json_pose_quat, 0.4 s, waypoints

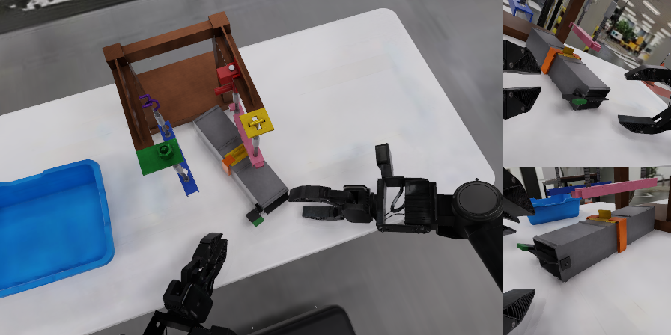R 384 -136 62, 41 80 -44, -27 -36 -90, 86. L 361 46 67, 72 -62 -31, -55 -24 -80, 15. Camera 227 17 817, 33 -11 -94, -32 -95 0
{"right": {"position": [0.384, -0.136, 0.062], "rotation": [0.519, -0.817, 0.228, -0.103], "gripper": 0.086}, "left": {"position": [0.361, 0.046, 0.067], "rotation": [0.083, -0.533, 0.610, -0.581], "gripper": 0.015}}

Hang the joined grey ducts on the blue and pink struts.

{"right": {"position": [0.397, -0.122, 0.073], "rotation": [0.389, -0.892, 0.106, -0.205], "gripper": 0.092}, "left": {"position": [0.376, 0.154, 0.102], "rotation": [0.033, -0.698, 0.526, -0.485]}}
